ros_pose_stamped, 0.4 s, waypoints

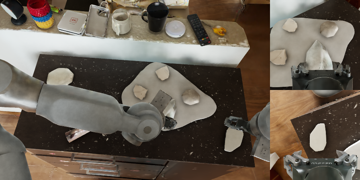R 311 -352 76, 24 -11 -96, 43 90 0, 101. L 388 -94 49, 39 -32 -86, -64 -77 -1, 76. Camera 81 24 862, 45 -1 -89, -3 -100 0
right_pose: {position: {x: 0.3113, y: -0.3521, z: 0.0764}, orientation: {x: 0.217, y: 0.967, z: -0.029, w: 0.130}}
right_gripper: {position: 0.1011}
left_pose: {position: {x: 0.3884, y: -0.0937, z: 0.0489}, orientation: {x: 0.907, y: -0.330, z: 0.246, w: 0.086}}
left_gripper: {position: 0.0763}

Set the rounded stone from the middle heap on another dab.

right_pose: {position: {x: 0.3097, y: -0.3525, z: 0.0578}, orientation: {x: 0.221, y: 0.966, z: -0.029, w: 0.130}}
right_gripper: {position: 0.0871}
left_pose: {position: {x: 0.3883, y: -0.0937, z: 0.0492}, orientation: {x: 0.908, y: -0.330, z: 0.245, w: 0.085}}
left_gripper: {position: 0.0949}
